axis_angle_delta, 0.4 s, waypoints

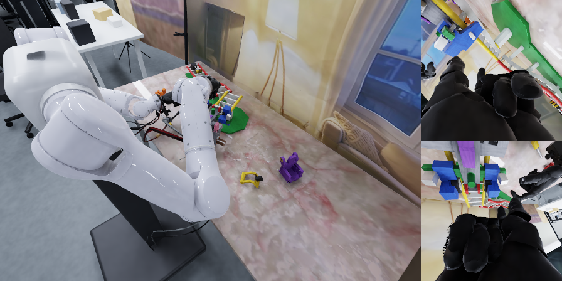R 423 56 276, -13 73 -67, -99 -7 11, 12, tips -9 -139 176, -9 -163 178, -18 -134 104, -4 -136 98, 14 -135 95. L 431 153 172, 41 -89 20, 91 42 0, 36, tips 4 129 197, 7 177 185, 1 131 108, 14 131 99, 30 132 94. Camera 39 -550 773, 39 54 -75, 81 -59 0

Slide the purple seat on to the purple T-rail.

right position: 1.3 -4.2 1.9; rotation: 0.06 -0.13 -0.99 12.9; gripper: 2.5; thumb: -0.4 0.4 0.2; index: -0.3 -0.5 0.3; little: 0.0 0.0 0.0
left position: 0.8 0.6 -4.2; rotation: 0.87 0.47 0.13 8.5; gripper: 3.9; thumb: 0.0 0.0 0.0; index: 0.0 0.0 0.0
